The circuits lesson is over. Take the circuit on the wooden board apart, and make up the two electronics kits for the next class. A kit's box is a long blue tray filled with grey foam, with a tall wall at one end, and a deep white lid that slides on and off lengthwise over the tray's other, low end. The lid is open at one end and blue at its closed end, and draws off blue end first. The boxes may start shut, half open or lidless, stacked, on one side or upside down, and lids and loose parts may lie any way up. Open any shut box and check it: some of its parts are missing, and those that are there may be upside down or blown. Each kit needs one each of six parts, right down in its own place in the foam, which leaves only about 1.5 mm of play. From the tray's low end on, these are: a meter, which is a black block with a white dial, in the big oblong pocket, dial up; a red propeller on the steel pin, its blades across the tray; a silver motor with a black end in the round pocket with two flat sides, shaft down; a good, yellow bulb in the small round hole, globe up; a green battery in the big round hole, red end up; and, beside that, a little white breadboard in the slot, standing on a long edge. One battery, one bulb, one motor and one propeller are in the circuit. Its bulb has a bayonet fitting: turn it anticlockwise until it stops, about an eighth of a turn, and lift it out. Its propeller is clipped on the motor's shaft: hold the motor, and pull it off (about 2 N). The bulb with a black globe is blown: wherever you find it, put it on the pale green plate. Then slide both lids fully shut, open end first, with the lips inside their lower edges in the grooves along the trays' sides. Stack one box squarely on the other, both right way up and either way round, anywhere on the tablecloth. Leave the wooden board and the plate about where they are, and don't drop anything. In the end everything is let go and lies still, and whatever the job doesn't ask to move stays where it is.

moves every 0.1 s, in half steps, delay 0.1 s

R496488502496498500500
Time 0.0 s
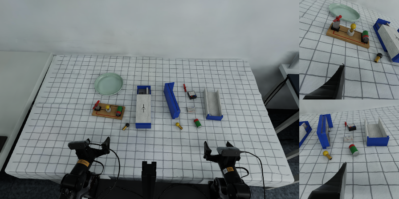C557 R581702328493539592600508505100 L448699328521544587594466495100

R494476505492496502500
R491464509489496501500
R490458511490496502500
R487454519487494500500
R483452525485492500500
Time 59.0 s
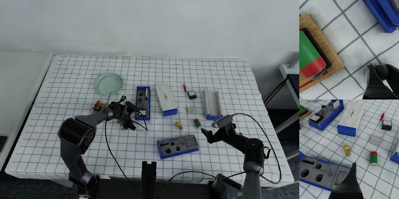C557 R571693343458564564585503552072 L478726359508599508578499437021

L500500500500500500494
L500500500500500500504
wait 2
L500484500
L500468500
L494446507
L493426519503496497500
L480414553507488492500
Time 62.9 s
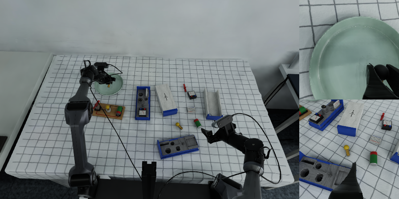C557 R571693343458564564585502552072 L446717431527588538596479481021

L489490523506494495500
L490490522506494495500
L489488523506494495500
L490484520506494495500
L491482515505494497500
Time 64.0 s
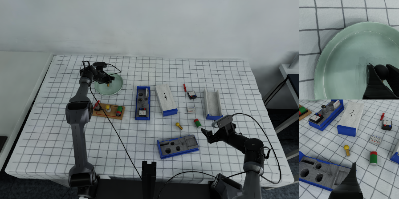C557 R571693343458564564585502552072 L443719435528587541596476485021

L500486504
L499490503
L500492500
L500494500
L500496500
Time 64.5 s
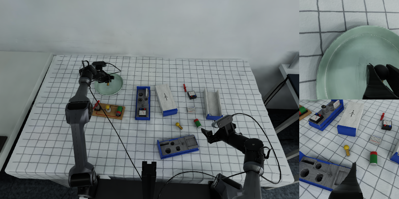C557 R571693343458564564585502552072 L443718435528586542596476485021

hold
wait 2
L500508500
L500514500
L499514498
L501520497
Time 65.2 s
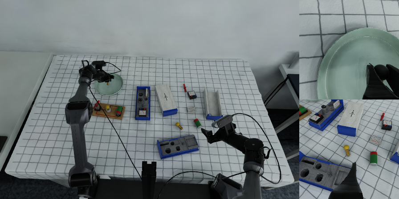C557 R571693343458564564585502552072 L443717436528586543596476485021

L500526496
L501528497
L501530497
L500526496
L502526495496504502500
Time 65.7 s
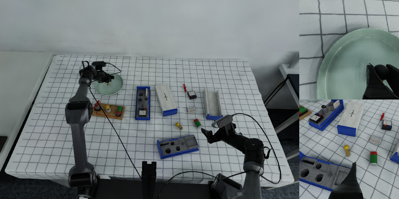C557 R571693343458564564585502552072 L443718436528585544596476486021

L501524493494504501500
L501524493494504501500
L502524495494502501500
L502520495
L502516495
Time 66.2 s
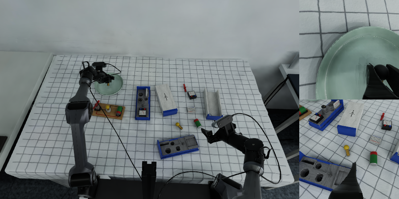C557 R571693343458564564585502552072 L443720436528586543596476486021

L500508496
hold
hold
hold
hold
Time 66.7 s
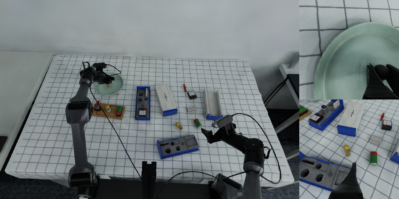C557 R571693343458564564585502552072 L443721435528586542596475485021

hold
L500502500500500500515
L500502500500500500515
L502500499500500500509
hold
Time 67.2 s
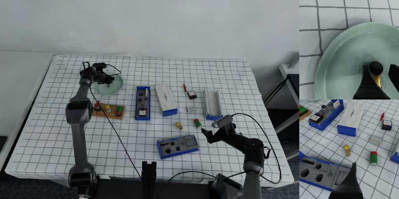C557 R571693343458564564585502552072 L443722435528586542596476485035

hold
hold
L496486491
L490470483
L485448463501504502500
L479430450500506504500
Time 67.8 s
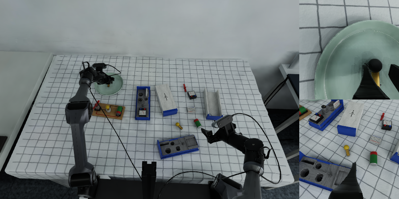C557 R571693343458564564585502552072 L443719433528587541596476485035

L485432434499512507512
L492442425498518510512
L495452417494522511507
L497468440495516509500
L499476436496516511500
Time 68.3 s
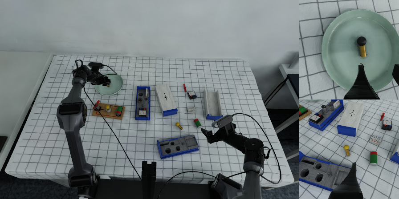C557 R571693343458564564585502552072 L441708421528589537595480476047

L503480426495520513500
L506480413493524514500
L505482438496518511500
L508486437494520511500
L512490426493524514500
